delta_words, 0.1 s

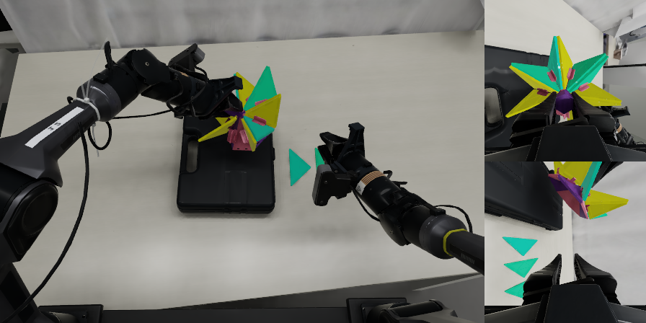R 194 604 343, -37 41 83, -2 -90 44, 23. L 2 578 406, 67 70 23, 73 -68 -5, 26. Camera 762, 4 90 44, 100 -4 0

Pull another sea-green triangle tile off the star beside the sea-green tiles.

R left 54 up 45 near 32 tipaway 1 ccw 3 tipleft 11 close 1 L right 0 tipaway 0 close 26
